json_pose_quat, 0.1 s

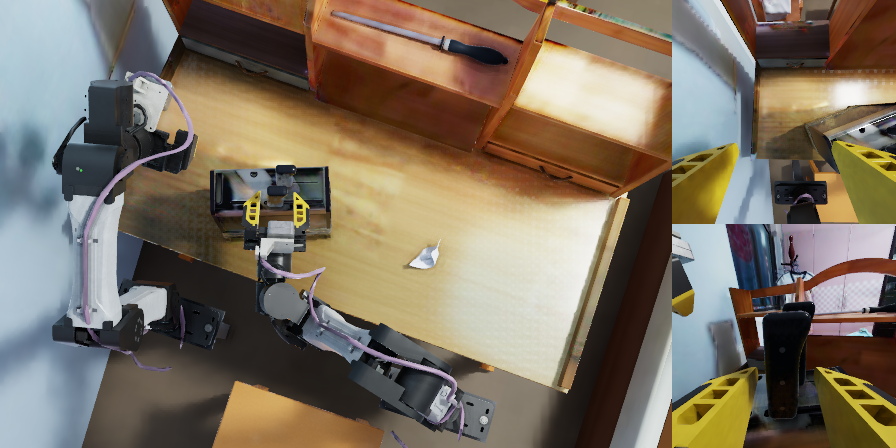R 240 113 254, 95 28 12, 29 -96 -7, 55. L 271 324 326, 49 1 -87, 0 -100 -1, 94. Camera 12 -63 1507, 17 5 -98, 31 -95 0
{"right": {"position": [0.240, 0.113, 0.254], "rotation": [0.132, -0.658, -0.070, -0.738], "gripper": 0.055}, "left": {"position": [0.271, 0.324, 0.326], "rotation": [0.007, -0.967, 0.001, -0.253], "gripper": 0.094}}

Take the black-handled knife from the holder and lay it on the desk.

{"right": {"position": [0.240, 0.118, 0.251], "rotation": [0.149, -0.654, -0.072, -0.738]}, "left": {"position": [0.271, 0.323, 0.326]}}
